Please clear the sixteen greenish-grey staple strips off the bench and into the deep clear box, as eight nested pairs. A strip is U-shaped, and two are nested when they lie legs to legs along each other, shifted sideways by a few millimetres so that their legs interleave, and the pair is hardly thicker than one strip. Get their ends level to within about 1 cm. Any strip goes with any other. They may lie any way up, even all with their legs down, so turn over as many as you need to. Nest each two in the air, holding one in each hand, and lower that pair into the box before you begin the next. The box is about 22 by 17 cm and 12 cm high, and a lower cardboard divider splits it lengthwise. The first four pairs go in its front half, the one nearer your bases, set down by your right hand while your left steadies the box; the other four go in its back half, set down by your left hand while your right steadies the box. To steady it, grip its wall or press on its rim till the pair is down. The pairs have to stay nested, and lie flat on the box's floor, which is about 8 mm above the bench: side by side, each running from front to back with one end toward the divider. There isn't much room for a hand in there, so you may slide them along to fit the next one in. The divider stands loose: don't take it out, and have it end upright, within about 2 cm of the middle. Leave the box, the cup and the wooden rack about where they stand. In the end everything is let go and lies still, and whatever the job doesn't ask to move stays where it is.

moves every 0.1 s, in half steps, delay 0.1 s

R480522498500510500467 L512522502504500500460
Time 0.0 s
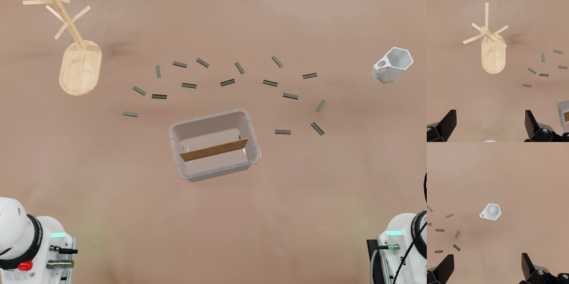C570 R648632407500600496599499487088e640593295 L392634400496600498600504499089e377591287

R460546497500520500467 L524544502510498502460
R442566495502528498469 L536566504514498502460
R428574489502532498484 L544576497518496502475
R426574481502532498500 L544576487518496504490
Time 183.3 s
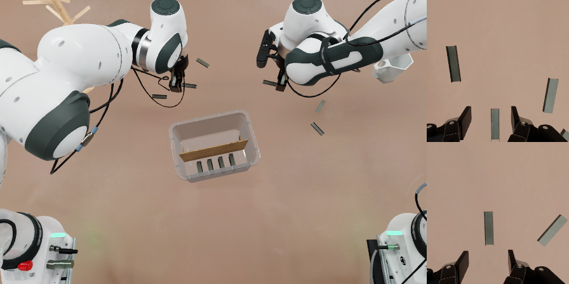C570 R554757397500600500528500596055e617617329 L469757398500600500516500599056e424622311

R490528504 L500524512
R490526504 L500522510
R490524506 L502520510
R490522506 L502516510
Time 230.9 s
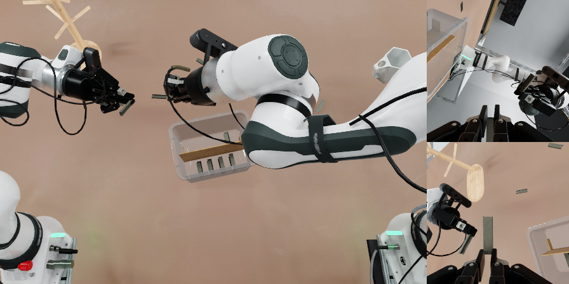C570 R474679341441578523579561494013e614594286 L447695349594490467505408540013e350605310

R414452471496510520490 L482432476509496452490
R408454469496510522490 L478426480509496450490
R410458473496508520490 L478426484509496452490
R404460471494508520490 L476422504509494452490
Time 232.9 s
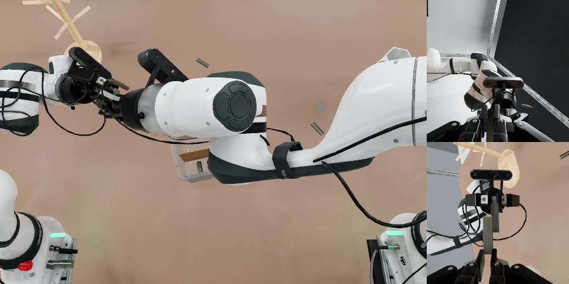C570 R442663325428564528560577478013e599601287 L443670346577442474446418522013e335617315

R456502511500498506490 L494466506502502488490
R460502509500498506490 L492468508502502488490
R464500510 L490470510502502490490
R464502510 L490470510502502490490
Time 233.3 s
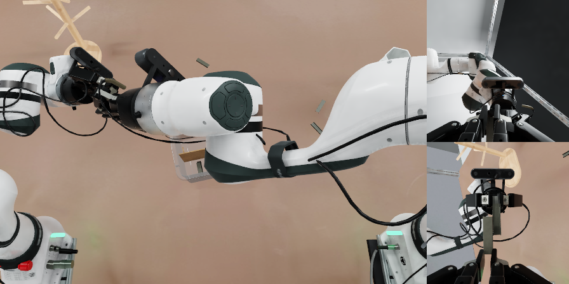C570 R441663325428563528559577478013e597602287 L444669345577441474445419521013e335617315

R466502508 L490470510500502490490
R468502508 L490474510502502492490
R474500506 L492482510502502494490
R482498504 L494490510
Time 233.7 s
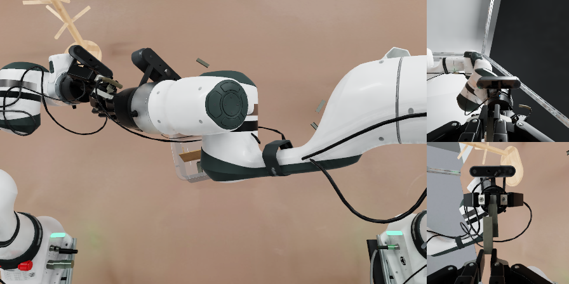C570 R438663326427562527558578478013e596603288 L443666345575439473443421521013e335617315

R492494502 L496496508
R500494500 L498500504
R506494498
R508498498
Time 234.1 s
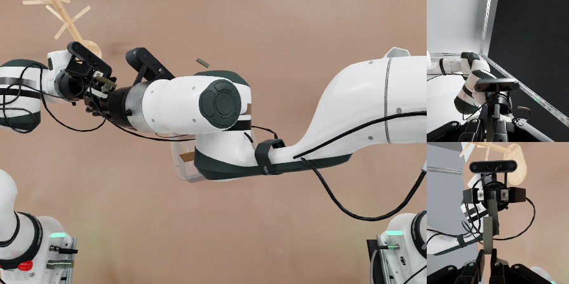C570 R435663326426561527557579478013e593605289 L443665347574438473442421520013e334617315

R508500498 L500504498
R508500500 L500504498
R508500500 L500504496
R508500500 L500506496
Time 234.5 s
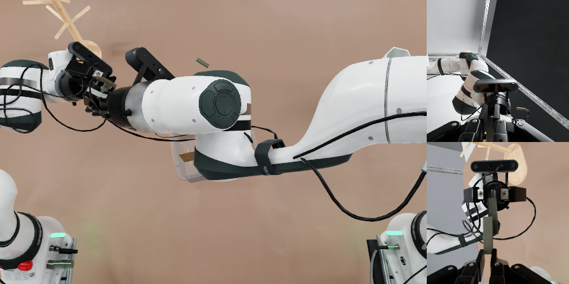C570 R435663326426561527557579478013e593605289 L442665347573437474441422521013e333618315

R508500498 L500506496
R508500498 L500506496
R508500498 L500506496
R508500498 L500504496
R508500498 L502504496
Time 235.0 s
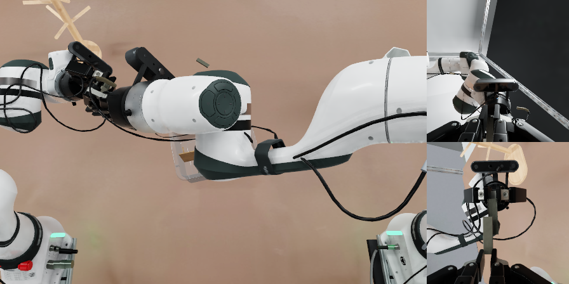C570 R435663327426561527557579478013e593605289 L442665347573438473441422521013e333618315

R508500498 L502504498
R506500500 L502504498
R506500500
hold
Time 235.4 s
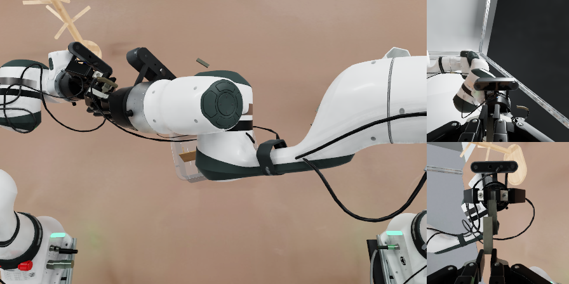C570 R436663326426562527558579479013e594604288 L442665346573438472442422522013e333618315

hold
hold
hold
hold
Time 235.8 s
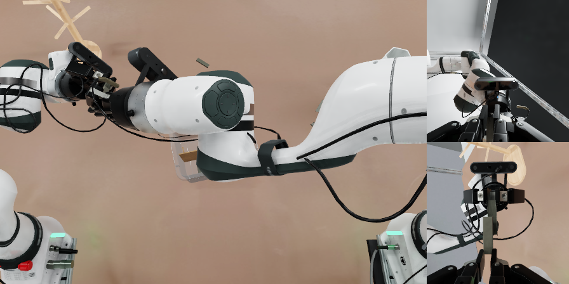C570 R437663326426562527558579478013e594604288 L442665346574438473442421521013e333618315

L502498492496502500490
L502496486494506500490
L504496482492506500490
L504494478494504498490
L504490476
L504488476
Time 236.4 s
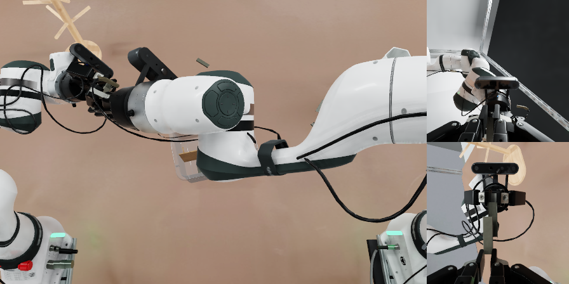C570 R437663326426562527558579478013e594604288 L443665345573438472443422524013e334618315

L504486478
L502484482
L500482486
L498482490
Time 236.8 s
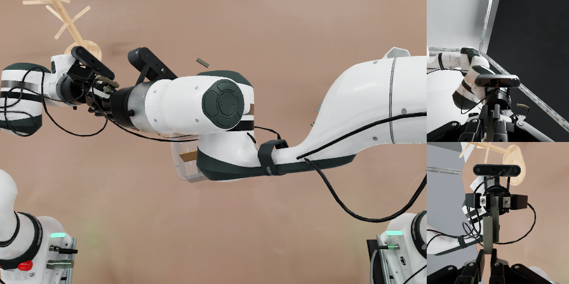C570 R437663326426562527558579478013e594604288 L443665344573437472443422526013e334618315

L498484490
L498484492
L496484492
L496484492
L496486492
L498490496
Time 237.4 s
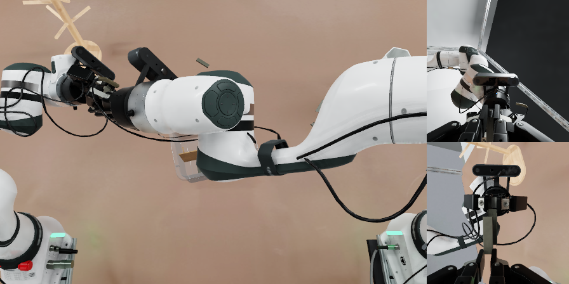C570 R437663326426562527558579478013e594604288 L443664343572437472442423526013e334617315

L500494500
L502496502
L504496502
L504496502
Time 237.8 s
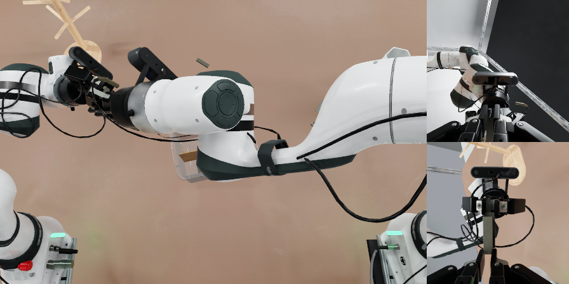C570 R437663326426562527558579478013e594604288 L443663342573437472443422526013e334616313

L504498502
hold
hold
hold
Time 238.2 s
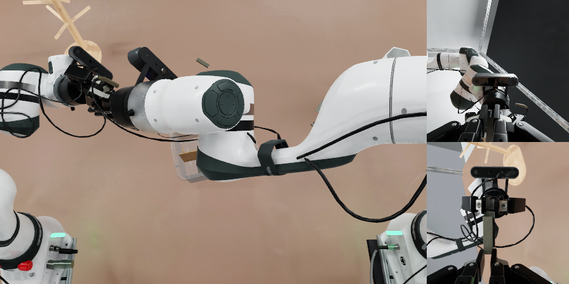C570 R437663326426562527558579478013e594604288 L443663342573437473443422525013e335615313

hold
L496504506
L492508510
L496510512
L500512516
L502510510
L504506504
L504504504
L504502502
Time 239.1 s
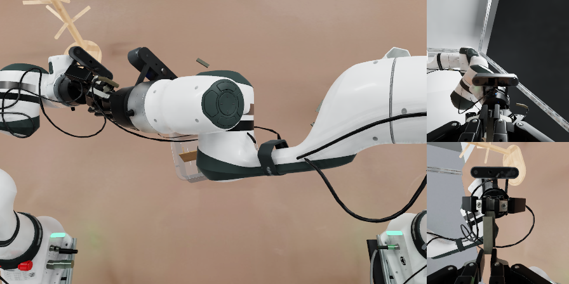C570 R437663326426562527558579478013e594604288 L443663342573437473442422525013e335615313

L504498500
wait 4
R498500500500500500518
R498500500500500500518
R498500500500500500518
R498500502500500500510
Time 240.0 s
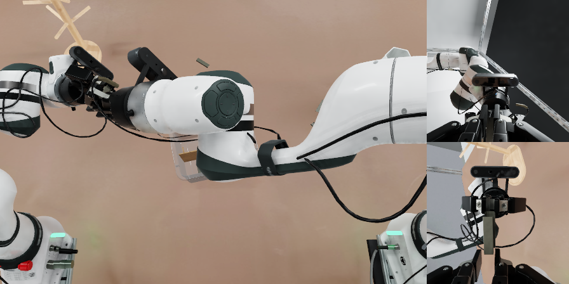C570 R437663326426562527558579478027e594604288 L444663342573437473442422525013e335615313

L498504504
L496504506
R496500498 L494504508
R496500498 L494504508
R496500498 L494504506
L496502506
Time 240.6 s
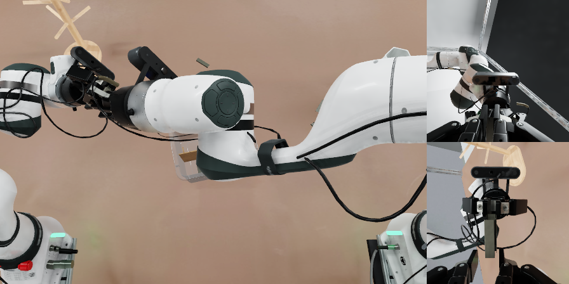C570 R437663327426562528558579478032e594604288 L444663342573437472442422525013e335615314

L498502504
R502502502
R504504506
R506504510498498502500
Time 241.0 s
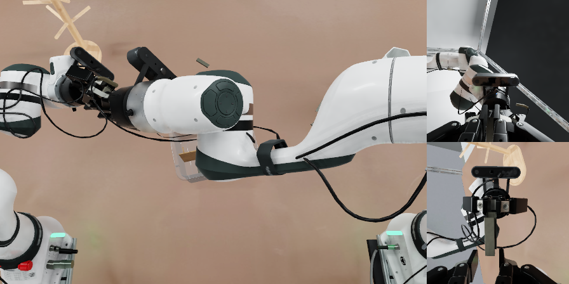C570 R436663327426562527558579478032e594604289 L444663342573437473442423525013e335615314

R508504512
R508502508
R506502504
R506500498
